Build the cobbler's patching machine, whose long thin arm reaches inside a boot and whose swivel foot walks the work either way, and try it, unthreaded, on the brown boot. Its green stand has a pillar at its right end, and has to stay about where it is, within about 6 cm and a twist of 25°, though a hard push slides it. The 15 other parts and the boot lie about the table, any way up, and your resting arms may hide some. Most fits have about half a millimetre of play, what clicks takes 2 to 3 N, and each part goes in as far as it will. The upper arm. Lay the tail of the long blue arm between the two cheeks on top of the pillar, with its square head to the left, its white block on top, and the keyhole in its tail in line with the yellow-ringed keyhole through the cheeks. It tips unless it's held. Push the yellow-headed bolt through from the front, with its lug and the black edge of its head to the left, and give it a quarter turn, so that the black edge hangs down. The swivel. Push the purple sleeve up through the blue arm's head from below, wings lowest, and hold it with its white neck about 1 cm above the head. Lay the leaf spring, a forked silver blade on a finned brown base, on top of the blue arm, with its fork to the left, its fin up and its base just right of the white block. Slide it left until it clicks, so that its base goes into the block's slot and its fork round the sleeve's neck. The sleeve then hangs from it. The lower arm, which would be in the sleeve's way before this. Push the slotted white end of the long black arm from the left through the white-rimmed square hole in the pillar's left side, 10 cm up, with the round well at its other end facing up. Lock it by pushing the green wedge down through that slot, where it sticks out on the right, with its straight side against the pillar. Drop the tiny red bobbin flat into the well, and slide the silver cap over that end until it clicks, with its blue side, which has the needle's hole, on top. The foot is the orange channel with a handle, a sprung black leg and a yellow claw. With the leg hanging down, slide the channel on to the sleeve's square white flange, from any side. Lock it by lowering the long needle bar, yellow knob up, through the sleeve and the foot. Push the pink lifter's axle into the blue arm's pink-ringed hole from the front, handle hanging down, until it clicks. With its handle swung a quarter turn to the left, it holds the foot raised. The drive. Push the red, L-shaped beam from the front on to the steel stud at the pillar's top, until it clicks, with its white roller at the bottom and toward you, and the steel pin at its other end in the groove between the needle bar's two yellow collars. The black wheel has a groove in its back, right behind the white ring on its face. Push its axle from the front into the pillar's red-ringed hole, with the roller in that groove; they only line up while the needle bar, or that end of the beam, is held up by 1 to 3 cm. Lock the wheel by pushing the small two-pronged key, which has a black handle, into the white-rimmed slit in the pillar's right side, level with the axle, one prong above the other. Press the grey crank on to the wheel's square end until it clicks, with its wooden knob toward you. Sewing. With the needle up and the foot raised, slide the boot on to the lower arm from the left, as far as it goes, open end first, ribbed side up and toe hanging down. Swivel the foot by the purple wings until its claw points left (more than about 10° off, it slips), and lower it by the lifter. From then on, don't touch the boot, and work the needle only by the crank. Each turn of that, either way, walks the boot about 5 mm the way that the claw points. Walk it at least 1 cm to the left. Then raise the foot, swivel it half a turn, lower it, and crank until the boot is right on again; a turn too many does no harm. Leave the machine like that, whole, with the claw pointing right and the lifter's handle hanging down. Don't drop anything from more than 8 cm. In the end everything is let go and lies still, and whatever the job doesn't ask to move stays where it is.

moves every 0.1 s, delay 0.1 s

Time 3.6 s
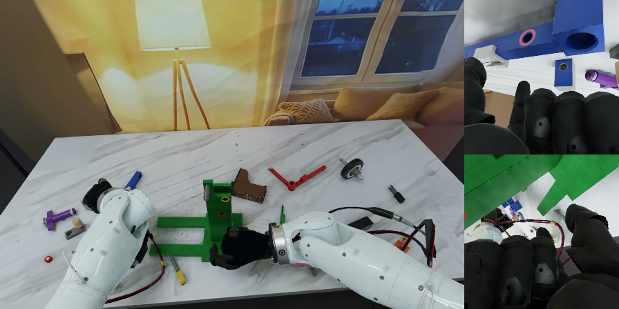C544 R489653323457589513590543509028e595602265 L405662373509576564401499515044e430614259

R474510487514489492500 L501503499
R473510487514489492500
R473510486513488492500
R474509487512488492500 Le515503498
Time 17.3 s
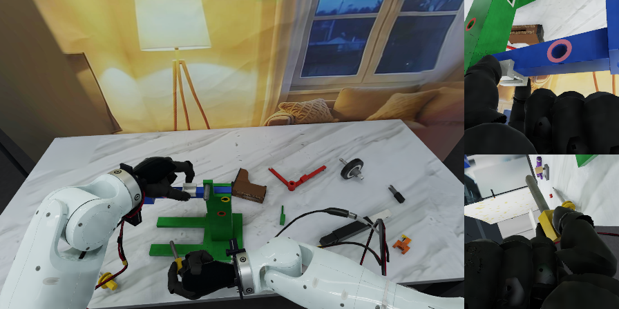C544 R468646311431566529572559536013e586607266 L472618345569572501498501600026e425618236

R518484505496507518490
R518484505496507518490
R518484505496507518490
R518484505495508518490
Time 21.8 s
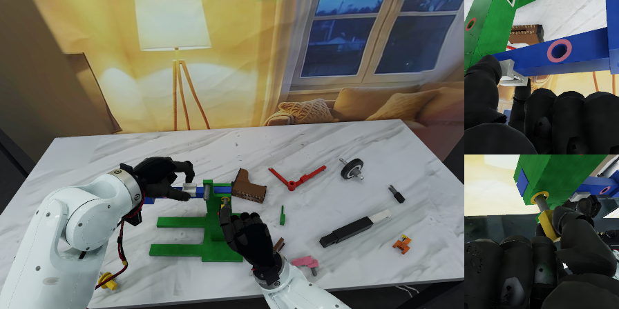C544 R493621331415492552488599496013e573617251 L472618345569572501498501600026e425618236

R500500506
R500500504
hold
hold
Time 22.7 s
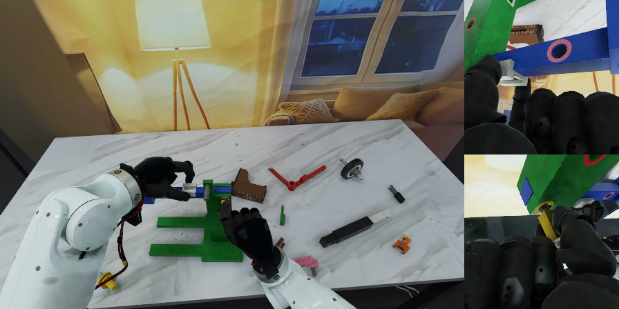C544 R493621334415492551488599496013e571617254 L472618345569572501498501600026e425618236

R500500506
R500500504
hold
hold
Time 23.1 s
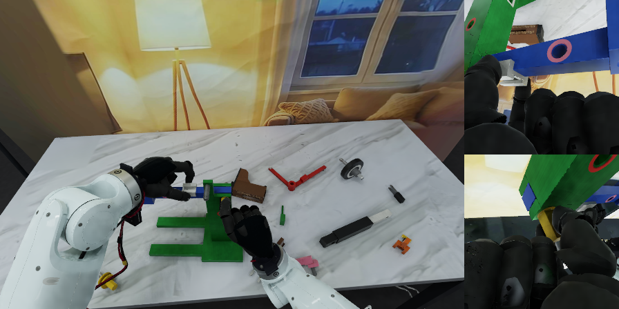C544 R493621335415492551488599496013e571617254 L472618345569572501498501600026e425618236

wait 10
R501500502499500492491 L500500500500500500514
R501500502499500484491 L500500500500500500509
R501500501499500481491 L497501500500500500519
R501500500499500481491 L494502501500500500512
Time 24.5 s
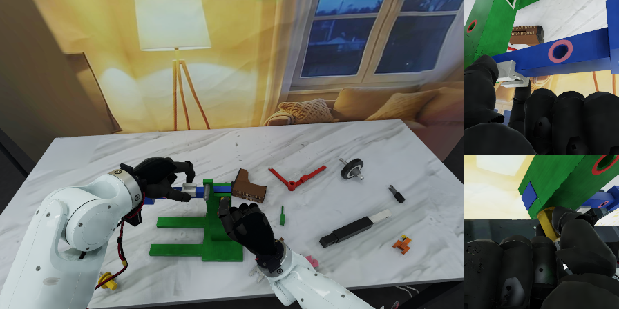C544 R493621335414504551502600496013e578615254 L472618345569572500498501600033e425617236

R501500501499500481491 L486494502500499500506
R501500501499500481491 L480484503
R501500500499501481491 L475478499504500498500
R501500500499501483491 L475478495506501496500
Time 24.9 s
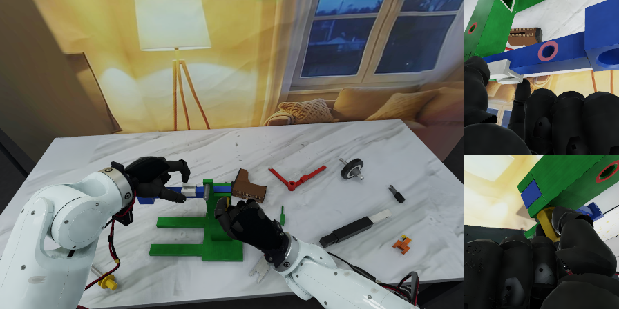C544 R493621335420530552533594496013e591609255 L467614343570571500500500600041e423617235

R501500500499500489491 L481488495504500497500
R502500500499500491491 L486493493505500496500
R501500500500500490491 L489494489506501495500
R501500500500500490491 L488497488505501495500
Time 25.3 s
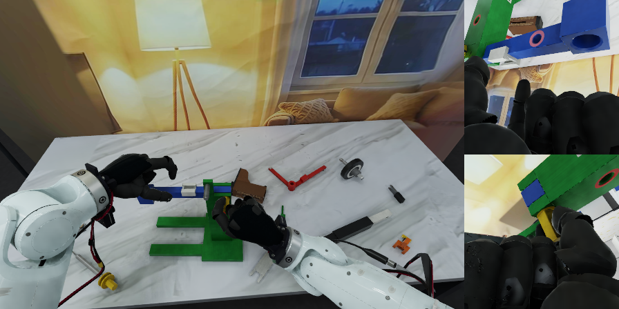C544 R493621335424541551545589495013e597605256 L462610340574568502502494600041e420616231

R501500500500500491491 L490498491504501496500
R501500500500500495491 L492499496
R501500500500500495491 L493498497502500498500
R501500500500500493491 L494497496503500498500
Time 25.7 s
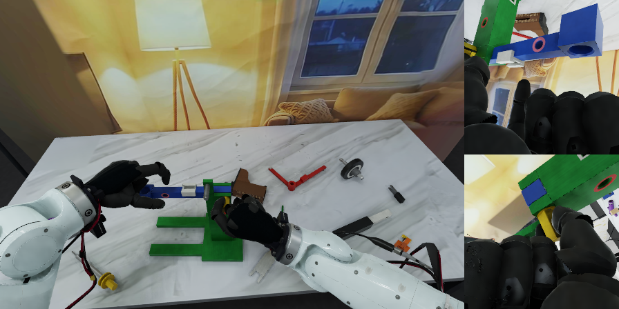C544 R493621335429548551554584495013e600602257 L460610336577564504504489599041e420616225

R501500500500500492491 L493498496503500498500
R501500500500500492491 L494497496503500497500
R501500500500500493491 L494497496503500497500
R501500500500500488491 L495499498
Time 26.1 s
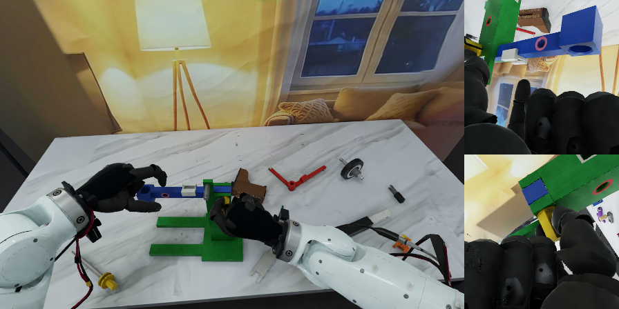C544 R493621335435556551563578495013e603599258 L458609333579562505506485599041e420615221

R501501500500500483491 L496499501
R502500500500500481491 L498498502
R502500500499500481491 L498498502
R502500500499500481491 L498498502
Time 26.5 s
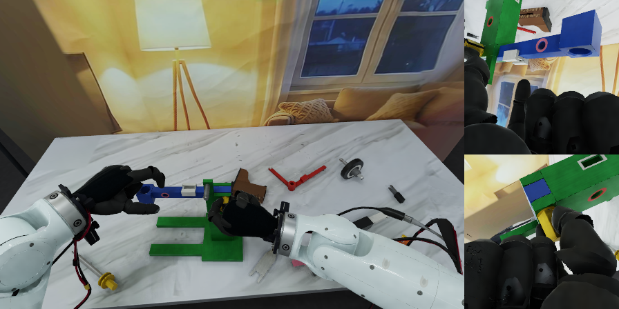C544 R493621335449569551578562495013e605596260 L458609333579561505506484599041e420615220

R502500500500500481491 L498498502
R502500501500500480491 L498499502
R501500501500500480491 L499499502
R501500501500500481491
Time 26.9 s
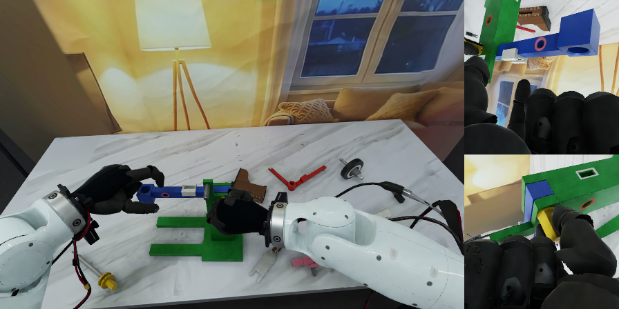C544 R494621335469581550592538495013e605593265 L457609333579561506505484599041e420615220

R501500501500500482491
R501500501500500481491
R501500501500500481491
R501499501500500489491
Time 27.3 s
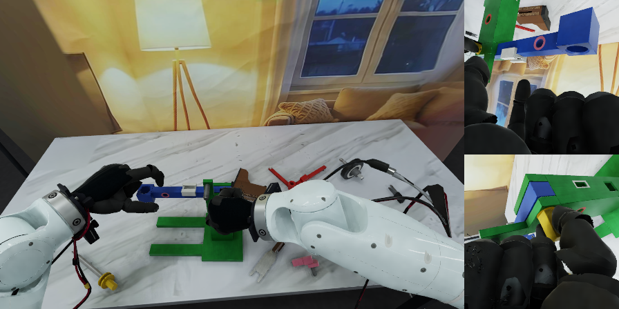C544 R494621335492586550599513495013e602592271 L457609334579561506505484599041e420615221

R501499501501500496491
hold
hold
hold
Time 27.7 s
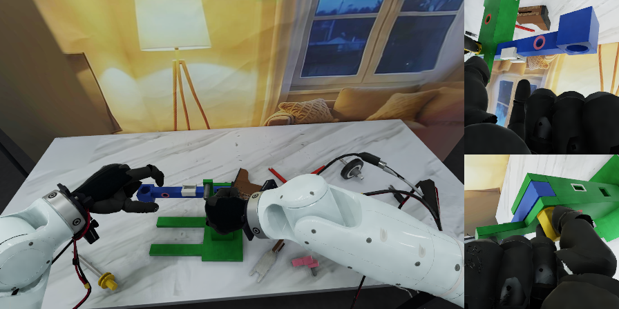C544 R494621335497586550600506495013e600592274 L457609334579561506505484599041e420615221

R501500501500500500514 L487504506497496506495
R500500500500500500509 L474507512495491511495
R500500500500500500505 L480501509497494508500
R500498501500500500511 L481501510497495509500
R500495502499500500511 L473504513496492512500
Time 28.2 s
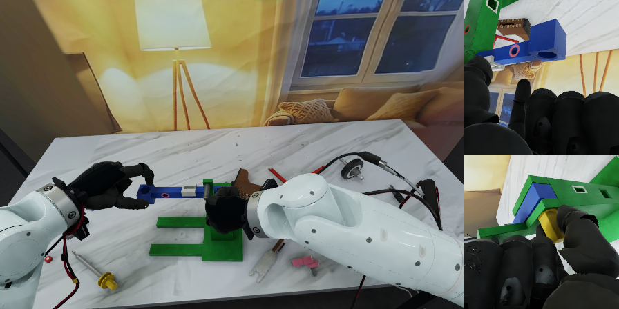C544 R494621336498586551600506495022e600591274 L448611337570571509497491600038e417614224

R500494502499500501506e503491506 L479503511497494509500
R500488493e507490504 L479503511496494509500
R502484484 L472506514495491512500
R500486484 L479503511497493510500
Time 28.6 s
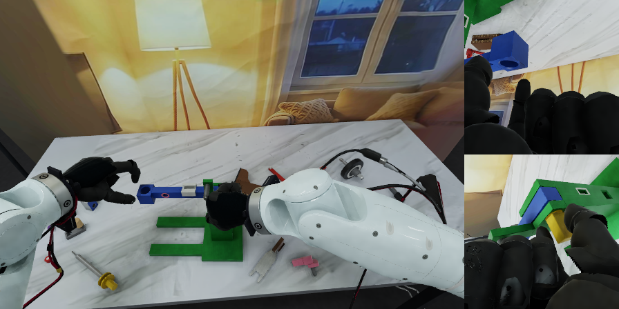C544 R495616334498586550600506494027e601589275 L437614342557582511485497599038e413613229

R494500481500496497500 L480505510496494510500
R489514475499493493500 L474508513495493512500
R487514476498493495500e497495509 L478506511496495509500
R486518481498493495500e495494513 L479508510496495509500
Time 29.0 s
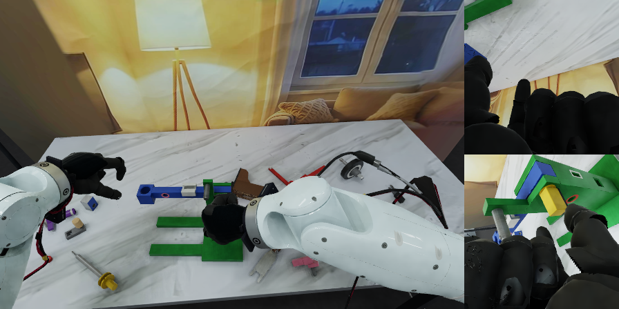C544 R492618326499587550600500501027e600589276 L428616346544589510477500597038e409611234

R486525483499492492500 L473512511496493512500
R486524484499493493500 L477510510496495511500e487491511
R489517487498495495500 L477512509496496511500e487490510
R491515490499496496500e494493512 L472515510496495513500
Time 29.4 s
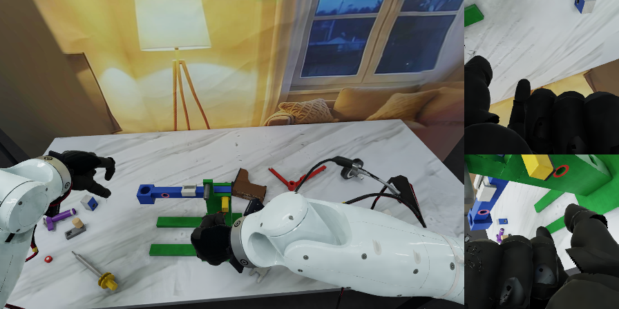C544 R488626320503586550599491509027e598588280 L418620350529595508468502595038e406609238

R492513491499496497500e495490513 L475516509495495511500
R496508494499497498500 L476518508495496511500
R498503497 L473520508496497512500
R498501498 L472522508496497512500
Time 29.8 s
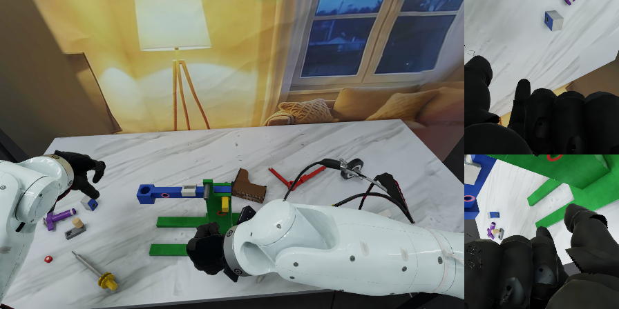C544 R487629319504586550599488512027e596586283 L406628353512599503462502592038e403606242

R499501498e500492506 L473523507496497512500
R499501498e501490508 L474524507495497512500
L473524506495497512500
L483515504497499507500
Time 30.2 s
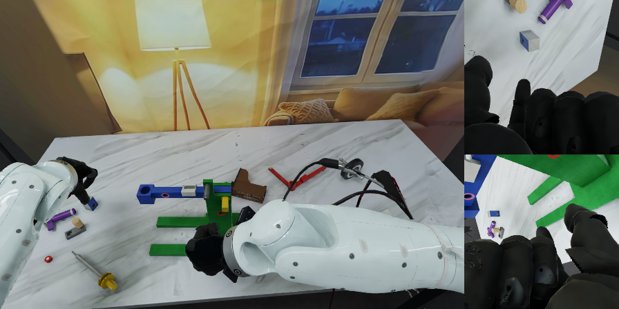C544 R486629318504587550598488513027e596584284 L396636355497600497458501591038e402605245

L483516504497499507500
L476519506497498511500
Re500490507 L472524506495497512500
Re500489507 L483516504497498507500
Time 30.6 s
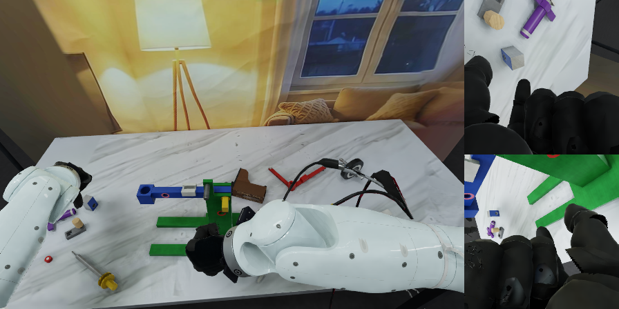C544 R486629318504587549599489513027e596584285 L387643357484598492455500589038e402604248

L483516505497498507500
L478520506496498510500
L474525506495497512500
L484516505497498507500
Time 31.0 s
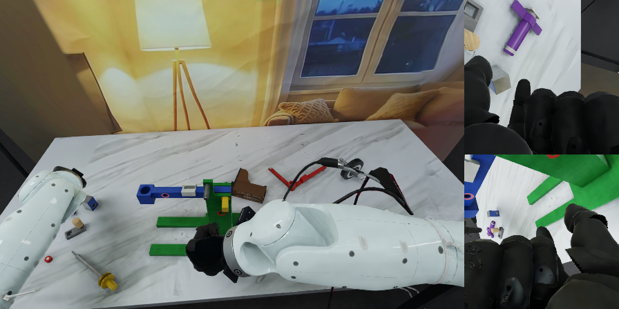C544 R487629318504587550598488513027e596582286 L378650359472595486452498588038e402603252

L486515504497499506500
Re500493505 L482515505498499508500
Re500492505 L482517504497498508500
L486514503497498506500
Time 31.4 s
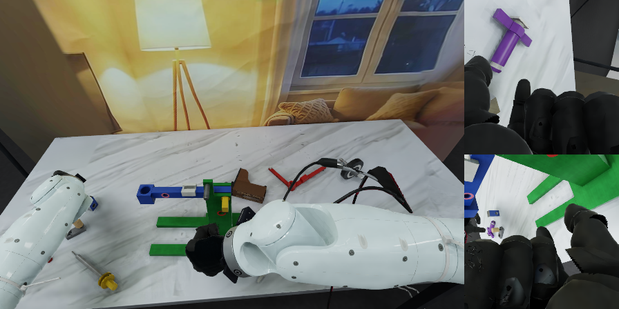C544 R487629318504587550598488513027e597581287 L370657360461590481450496586038e405602257

L490510503498499504500
L492508503498499504500
L493507502499499503500
L495506502499500502500
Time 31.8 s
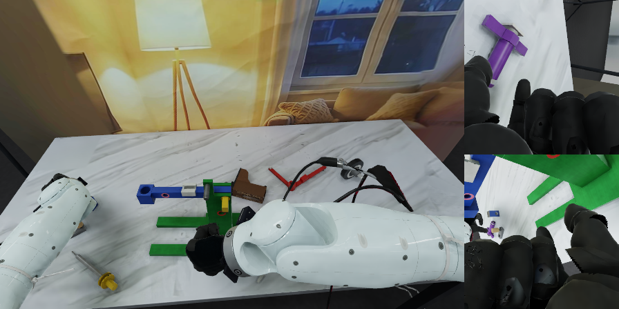C544 R487629318504587549598488513027e597580287 L366661361456587478448495585038e407602261

L494505501499500503500
L495505502
L496506502499499502500
Re499495504 L496504501
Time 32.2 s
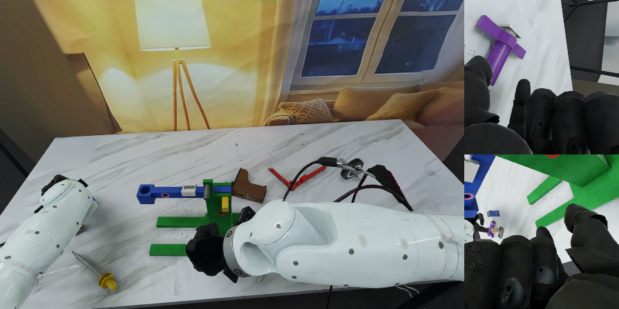C544 R487629318504587549598488513027e597580287 L364662362454586477448495585038e407601263

Re499495504 L499502501
hold
hold
hold
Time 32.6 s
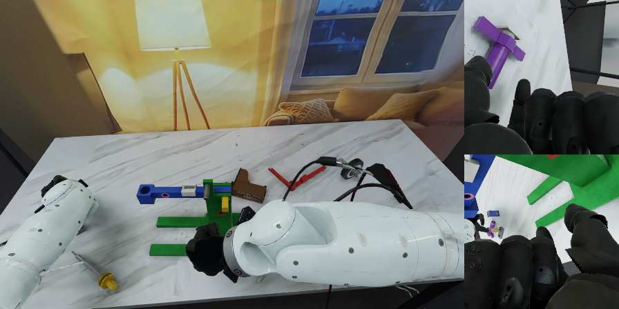C544 R487629318504587549598488513027e597578288 L363663362453585476447495585038e408601265

L496508500500501501500
L492516499
L490518496
L491515496
L493512497
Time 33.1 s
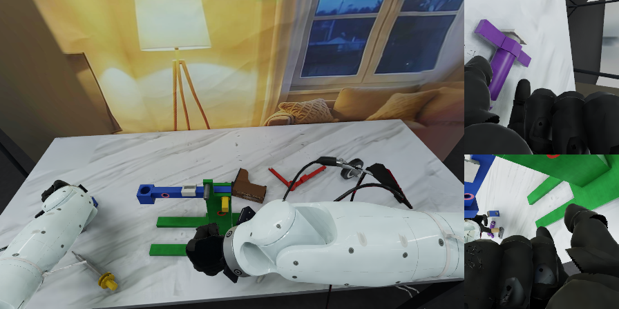C544 R487629318504587549598488513027e597578288 L360669361452585477448494585038e410601266

L494512497
L498509499500500501488
L501507501499500501488
L503505502499500500489
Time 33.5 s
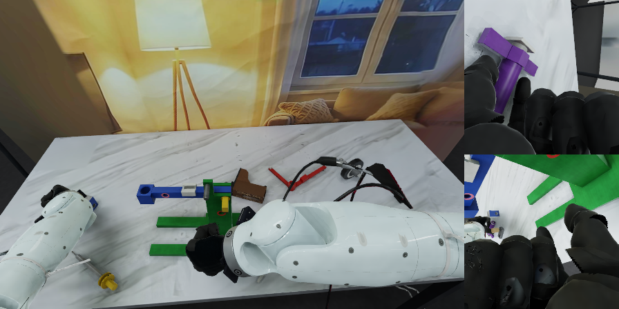C544 R487629318504587549598488513027e597578288 L359673361452584477448494585025e411601268

L502502501500500500494
L501501500500500500480
L501501500500500500482
L501501500500500500484
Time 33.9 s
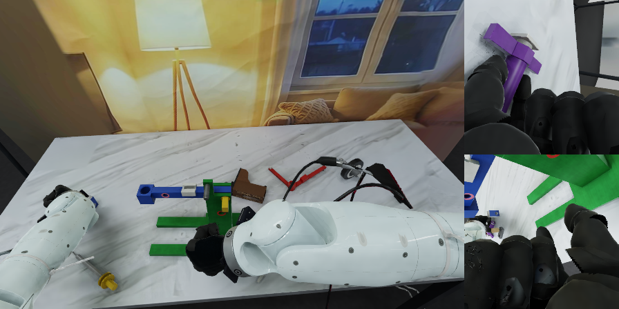C544 R487629318504587549598488513027e597578288 L359673361452584477448494585019e412601269

L501501499500500500484
L500501499500500500484
L500486499
L500470499
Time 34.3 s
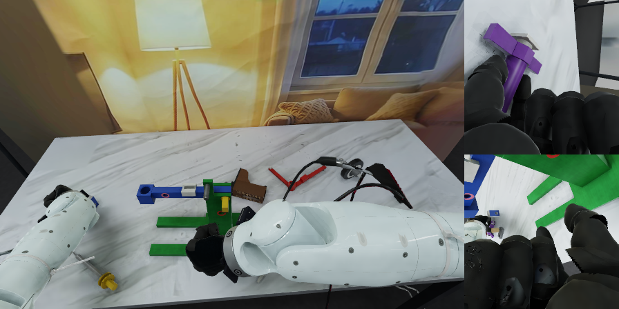C544 R487629318504587549598488513027e597578288 L360672361452584476448495585019e410601266

L503464494505500494490
L508469487508500487490
L509479480509500485490
L510484479510499484490
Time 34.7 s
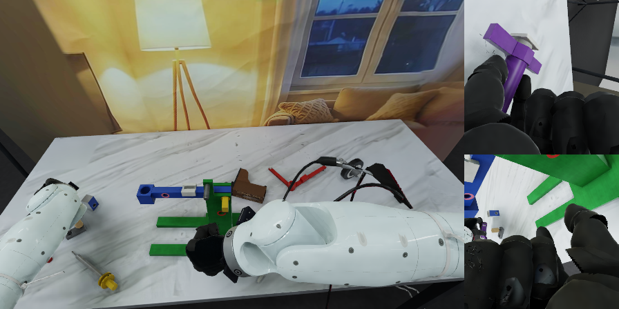C544 R487629318504587549598488513027e597578288 L363661358463591483447495585019e404602256

L511489478510499484490
L510489479510499484490
L511491479509499484490
L511492480509499484490
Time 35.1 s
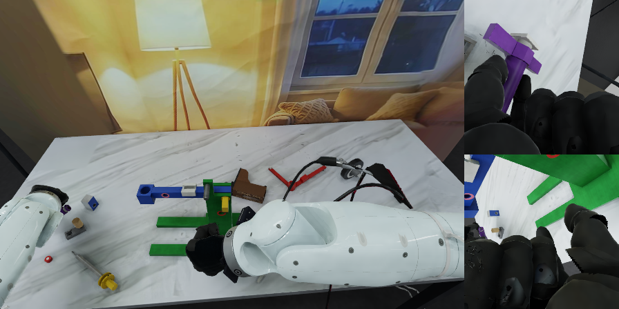C544 R487629318504587549598488513027e597578288 L370657349489599498445496583019e399603240

L511495481510499484490
L511496481510499484490e497499467
L512499481509499483490e500499468
L511500482509499484490
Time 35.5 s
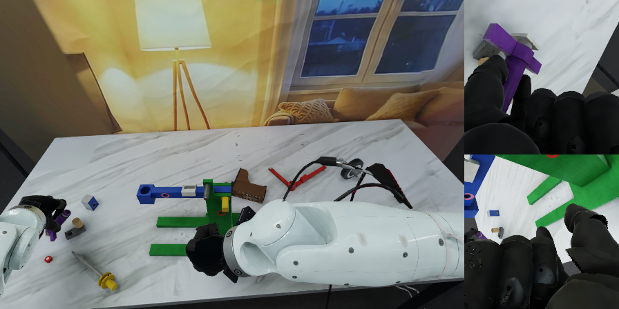C544 R487629318504587549598488513027e597578288 L376655343513598513444496583019e399604227

L512502483509498484490
L514503483509499484490
L514502483509499483490
L513502483509499483490
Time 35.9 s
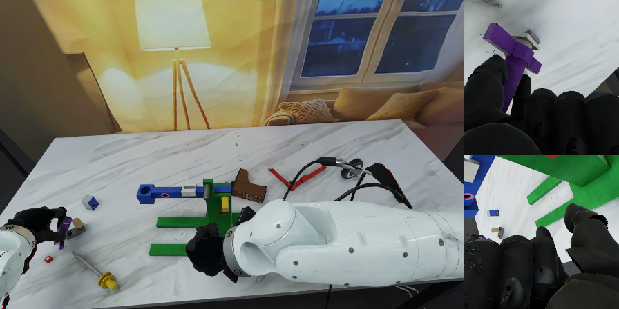C544 R487629318504587549598488513027e597578288 L383656337535590527443498582019e403605217

L514503487509498483490
L516504490509498483490
L520505497509499483490
L523506503509499483490
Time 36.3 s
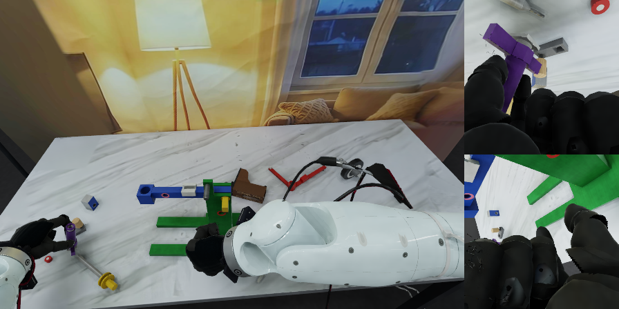C544 R487629318504587549598488513027e597578288 L390657334552576538442500581019e409608212

L523506511508499486490
L521505514506499489490
L518503514505499491490
L515502511504500493490
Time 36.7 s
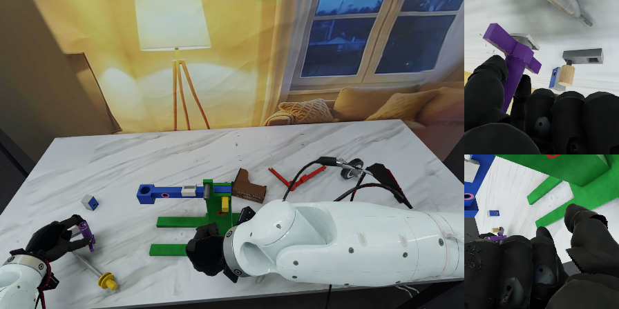C544 R487629318504587549598488513027e597578288 L399659339565560547441502580019e415611214

L510501507502500495490
L507501506502500496490
L506501506502500497490
L507501506502499497490
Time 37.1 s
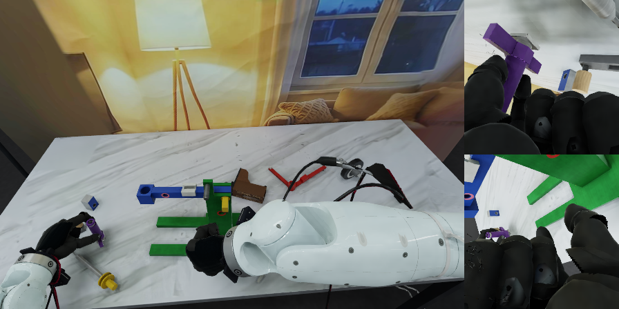C544 R487629318504587549598488513027e597578288 L403661341568555548441503581019e417613217

L506499506502499497490
L506500506502500497490
L506500506502500497490
L505500505
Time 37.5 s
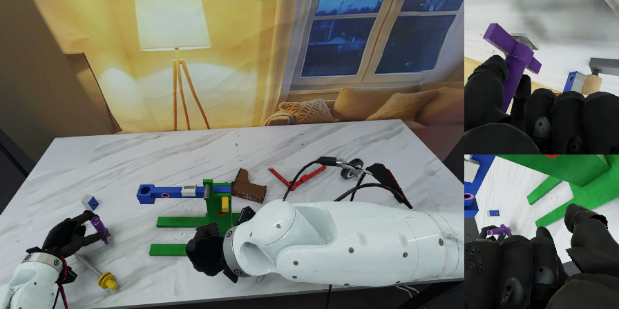C544 R487629318504587549598488513027e597578288 L405661344570551550441503580019e418614219

L503499503
hold
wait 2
L499503501
L499507500
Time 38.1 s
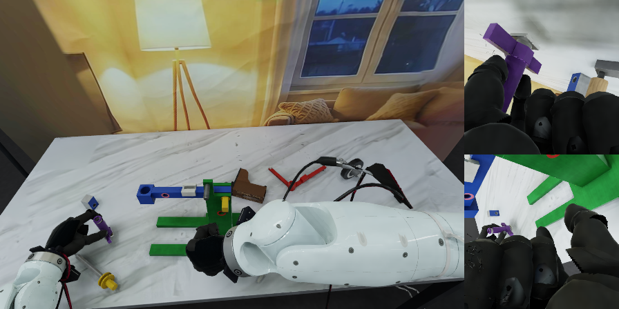C544 R487629318504587549598488513027e597578288 L406661344570550551440503580019e419614220

L499509500
L499508500
L499505500501499500490
L500506500
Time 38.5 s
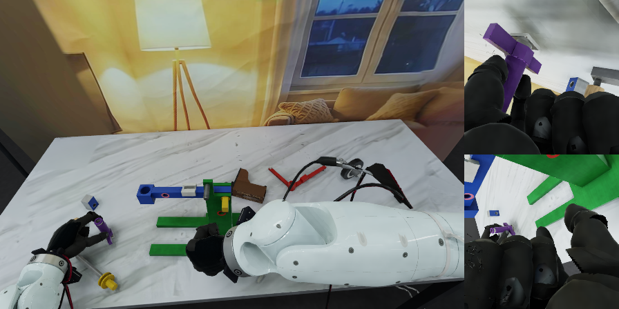C544 R487629318504587549598488513027e597578288 L405664344570550551440503580019e419615220

L501507500
L500505500
L500502500
hold
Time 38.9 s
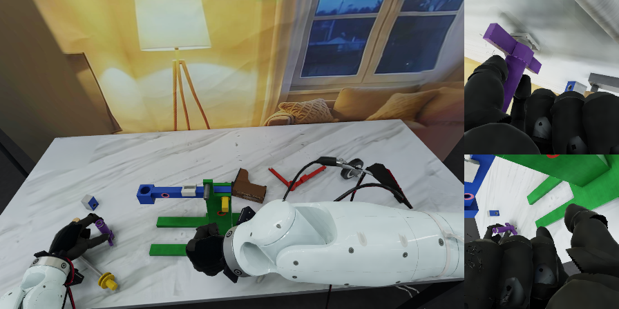C544 R487629318504587549598488513027e597578287 L405666344570550552440502580019e419615221

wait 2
R509506504495506502500 L500501500499501500514
R518512507490511505500 L501501500499501500510
R524516510489513506500 L498503498500500500518
R524517510488513506500 L495505497500500500511
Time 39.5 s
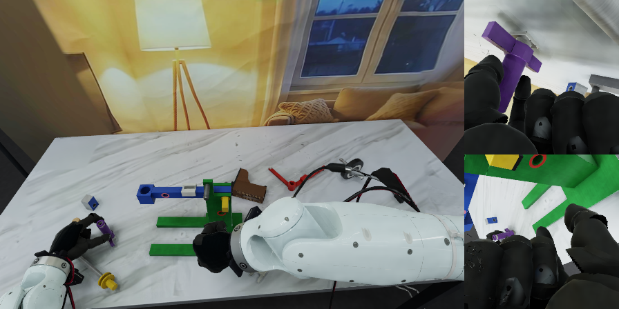C544 R492633320504592539600495502027e600579284 L405666344570550551440502580029e419615221

R524517509488513506500 L486498490499500500507
R525516510488513506500 L477488485
R525516509488513506500 L477486480501503507488
R525516510488513506500 L484489478501506513488
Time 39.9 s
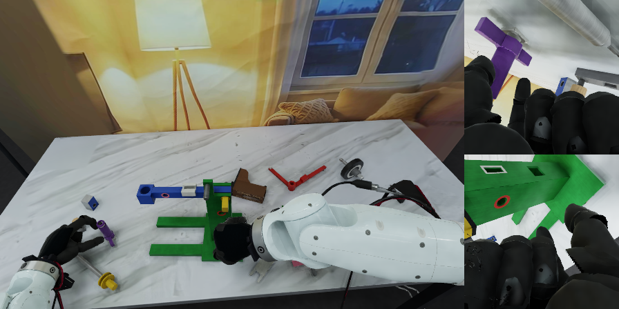C544 R501639324502598521599502484027e606579279 L399663339570551550441500581031e416613217

R524517510488513506500 L492494479501508516495
R524517510488513506500 L497496481501509517500
R524516509488513506500 L499498482501509517500
R525516510488514505500 L500498482501510517500
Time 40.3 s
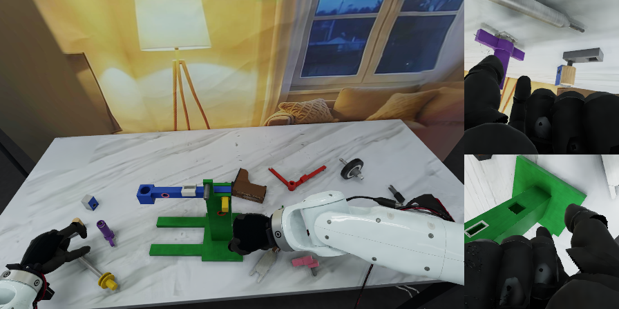C544 R510646328495600503594505466027e609579275 L397661332561567543453486587024e411608210

R525516510488514505500 L500499482501510517500
R524516510489513506500 L501499482501509516500
R525517510489513506500 L501499483501509516500
R525517509488513506500 L501499484501509517500
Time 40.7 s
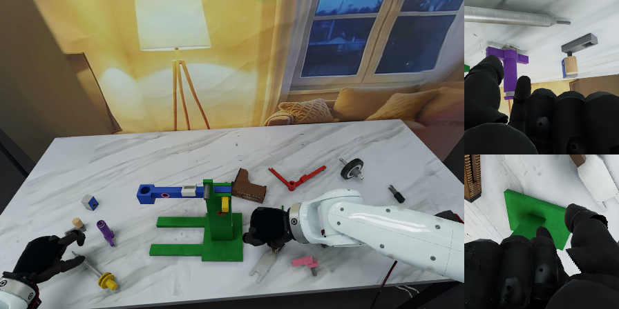C544 R518651331488599489586505450027e611579272 L398660326550578538467476592024e408604205

R525517509488513506500 L502499487501510517500
R525517509488513506500 L503500489501510516500
R523516508489512505500 L503500492502511515500
R520514508491510504500 L504501494502511515500
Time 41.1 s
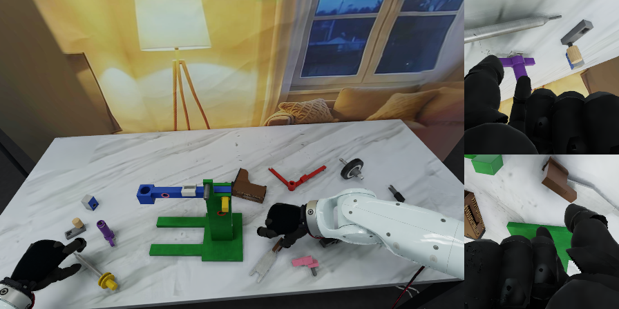C544 R527657335476594475575502434027e611580270 L399660322535587533487469594024e403599202

R511508504495505502500 L505501497502511515500
R503503501 L506501499502511515500
R498500499 L506501502502512515500
R498500500 L507501504503512515500
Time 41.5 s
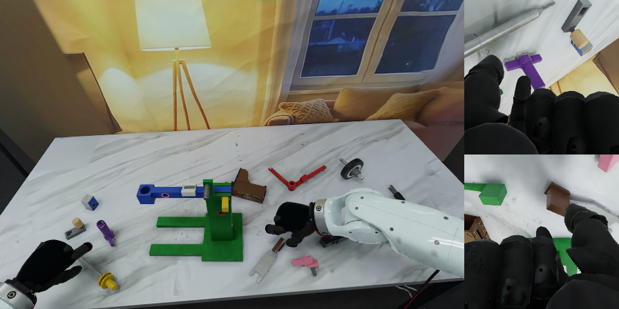C544 R532660337473592471571499429027e611580270 L401660321520593531509466594024e399596203

R498500500 L507501507503512514500
L508502509503513514500e485492516
L507502511503513514500
L508503510502513514500
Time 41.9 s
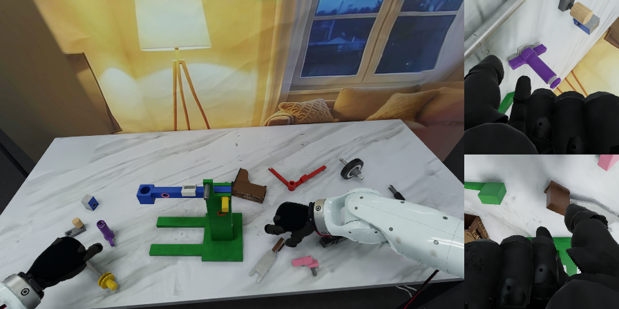C544 R531660337473592471571499430027e611580270 L404661324505594533536468588024e393593208

L508502511503512514500
L508501511503512514500
L507502511503513514500
L507502511503513514500
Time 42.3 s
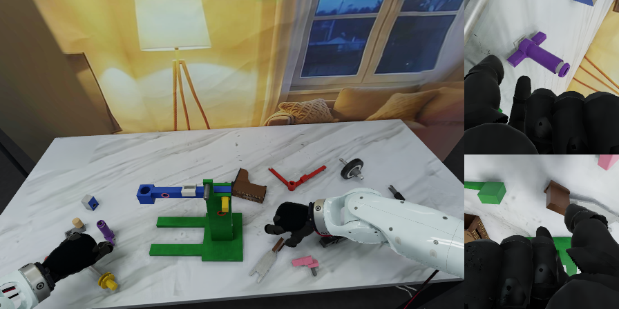C544 R531660337473592471571499430027e611580270 L407662328492593536557475578024e389591214

L506502511503511513500
L506500509503509510500
L505500508502508509500
L504501507502507508500
